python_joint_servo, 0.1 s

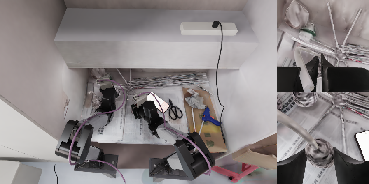R joints 33 77 27 25 -5 -2, 303 11 100, 71 56 -43, 62 -79 0, 50. L joints -13 81 30 38 -25 -17, 402 171 154, 96 22 -20, 26 -95 20, 4. Camera -129 -23 977, 52 3 -85, 7 -100 1
right.servo_j([0.575, 1.346, 0.469, 0.436, -0.081, -0.040])
right.gripper.move(0.050)
left.servo_j([-0.227, 1.412, 0.524, 0.669, -0.443, -0.298])
left.gripper.move(0.004)

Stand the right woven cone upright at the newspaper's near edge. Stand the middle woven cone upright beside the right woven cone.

right.servo_j([0.556, 1.327, 0.453, 0.427, -0.107, -0.052])
right.gripper.move(0.008)
left.servo_j([-0.235, 1.388, 0.511, 0.653, -0.447, -0.301])
left.gripper.move(0.000)
